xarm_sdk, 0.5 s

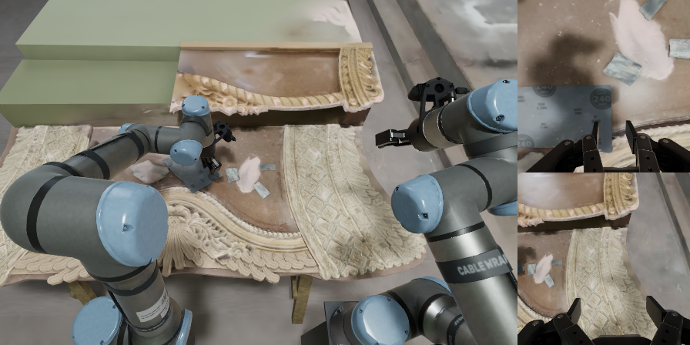R 370 -384 423, 48 1 -88, 0 -100 -1, 88. L 518 132 95, 0 0 -100, -74 -67 0, 40. Camera -83 -32 984, 55 -2 -84, -1 -100 2
right.set_servo_cartesian([370.5, -384.2, 423.4, -179.2, -28.4, -0.3])
right.set_gripper_position(850)
left.set_servo_cartesian([518.3, 131.7, 94.5, 179.9, 0.1, -48.1])
left.set_gripper_position(385)

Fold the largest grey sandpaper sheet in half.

left.set_servo_cartesian([516.8, 132.6, 40.3, 180.0, 0.0, -47.5])
left.set_gripper_position(384)
